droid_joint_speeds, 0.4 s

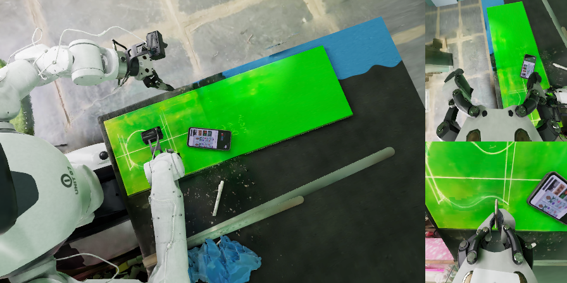R joints -7 -66 -5 -99 -19 -13 68, 342 19 54, -1 27 -96, 100 3 0, 5. L joints 70 -54 -86 -136 57 23 -82, 456 244 273, 81 -11 -58, -14 -99 0, 120. Camera 451 -128 1162, 5 13 -99, 94 -34 1

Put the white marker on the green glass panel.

[0.04, -0.32, -0.11, 0.06, -0.03, -0.35, -0.04, 1.00, 0.00, 0.00, 0.00, 0.00, 0.00, 0.00, 0.00, 0.00]
